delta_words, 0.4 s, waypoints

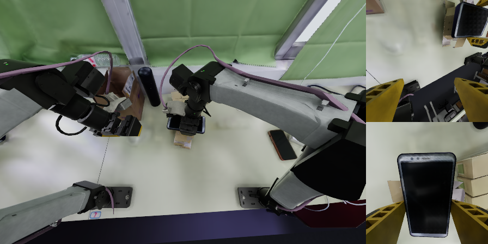R 15 439 218, -19 98 1, 13 2 99, 77. L -191 372 143, 40 91 -7, 90 -40 -13, 93. Camera 565, -1 89 45, 100 1 0

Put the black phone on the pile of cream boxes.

R left 12 down 68 away 2 tipright 2 close 6 L right 0 tipaway 0 open 1
